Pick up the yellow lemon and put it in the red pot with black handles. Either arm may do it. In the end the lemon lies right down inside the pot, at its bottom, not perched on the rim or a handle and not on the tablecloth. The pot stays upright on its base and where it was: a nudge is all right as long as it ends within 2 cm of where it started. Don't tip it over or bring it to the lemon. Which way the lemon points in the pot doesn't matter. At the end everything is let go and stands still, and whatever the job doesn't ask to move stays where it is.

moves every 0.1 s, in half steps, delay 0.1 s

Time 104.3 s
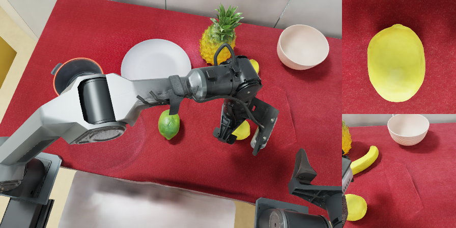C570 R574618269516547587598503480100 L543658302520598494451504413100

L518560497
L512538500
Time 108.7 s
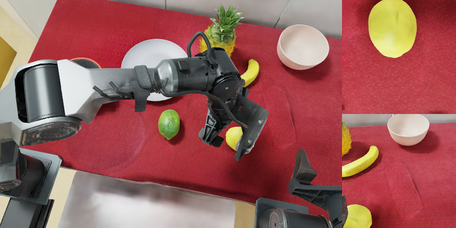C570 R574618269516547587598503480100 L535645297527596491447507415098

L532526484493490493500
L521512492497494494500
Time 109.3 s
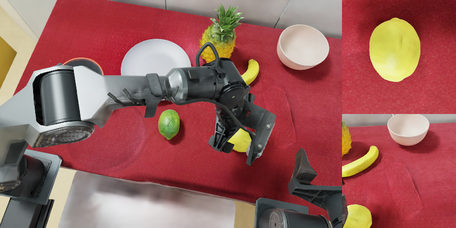C570 R574618269516547587598503480100 L540649295531595490451506413098

L505504493
L505502495
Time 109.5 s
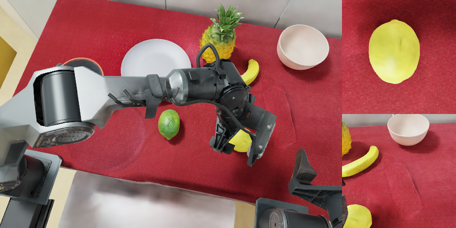C570 R574618269516547587598503480100 L540649295531595490452506413098

L504502497
hold
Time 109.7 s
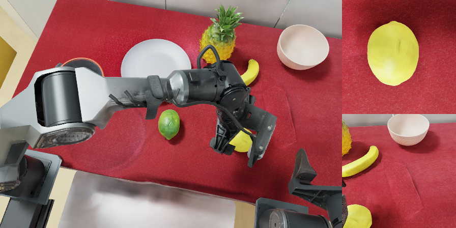C570 R574618269516547587598503480100 L540649294531595490452506413098

hold
L502496502
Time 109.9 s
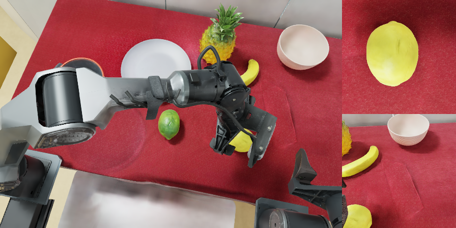C570 R574618269516547587598503480100 L540649294531595490452506412098

hold
hold
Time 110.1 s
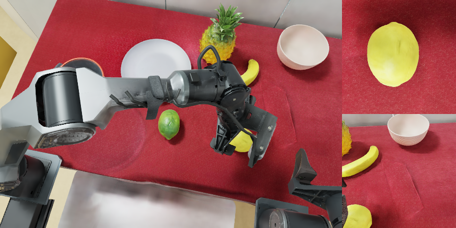C570 R574618269516547587598503480100 L540649294531594490452506412098

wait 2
L504516501
L510530500
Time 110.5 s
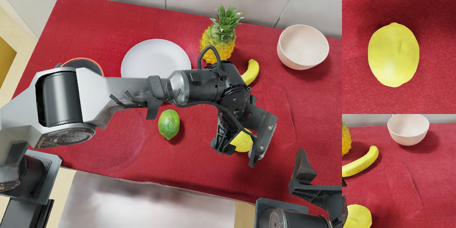C570 R574618269516547587598503480100 L541649294531594490452506412098

L520560498
L528584497500498500500
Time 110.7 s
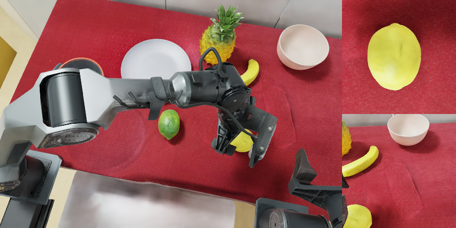C570 R574618269516547587598503480100 L542652294531594490452506412098

L530584495
L526572495
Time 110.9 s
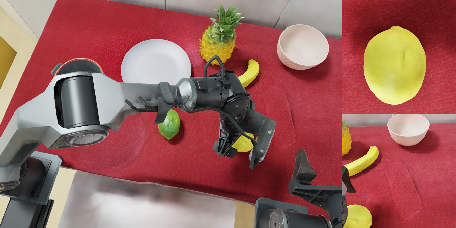C570 R574618269516547587598503480100 L544659294531595490453506412098

L520550496500502500500
L518534497
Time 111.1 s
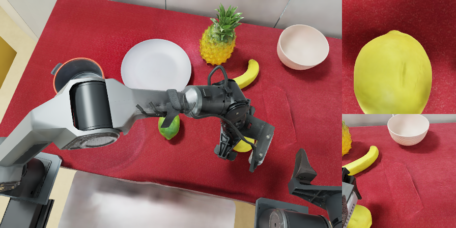C570 R574618269516547587598503480100 L545666294530595490453505412098

L512520498
L508512497
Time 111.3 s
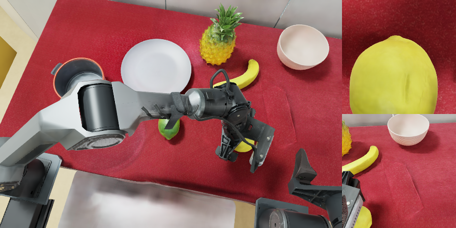C570 R574618269516547587598503480100 L546669294530595489453505412098

L506506497502502498460
L504502497502502498460
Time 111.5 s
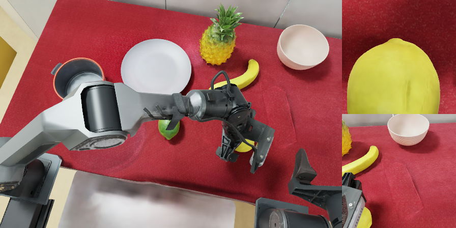C570 R574618269516547587598503480100 L547670293530595489453505412091

L502500500502502500460
L498502498500502500460
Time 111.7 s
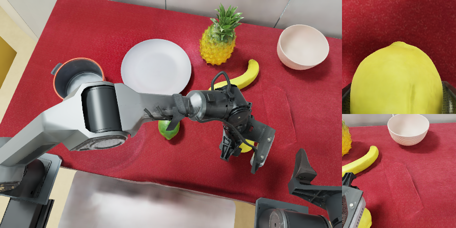C570 R574618269516547587598503480100 L547670293531594490453506412063

L498502498500502500460
L498502498500502500460
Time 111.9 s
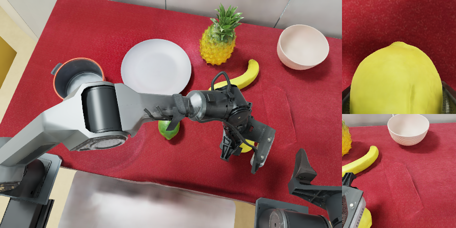C570 R574618269516547587598503480100 L548670293531594490453506412061

L498502500500502502460
hold
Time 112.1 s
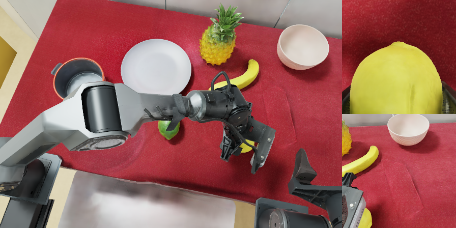C570 R574618269516547587598503480100 L548670293531594490453506412060

hold
hold
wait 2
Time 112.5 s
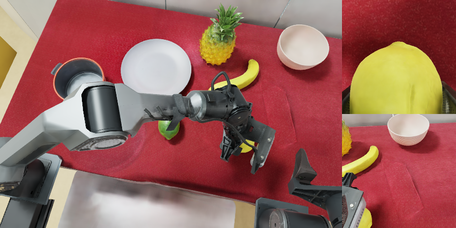C570 R574618269516547587598503480100 L548670293531594489452506412060

L492480501
L488460502
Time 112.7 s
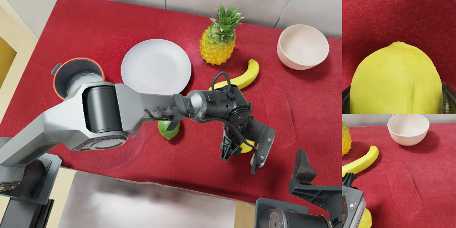C570 R574618269516547587598503480100 L548670293531595489452506412060

L469428510504502501490
L453402519506506501490
